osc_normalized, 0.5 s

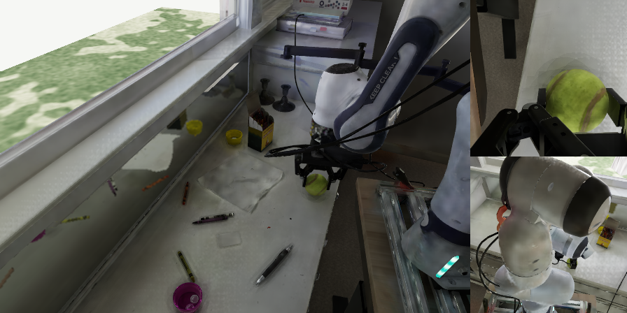R 271 -155 34, 0 1 -100, 100 1 0, 63. Camera 378 511 645, 15 -77 -63, -98 -19 0

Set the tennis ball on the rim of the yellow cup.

[0.017, -0.009, 0.148, -0.031, -0.004, -0.003, 0.49]
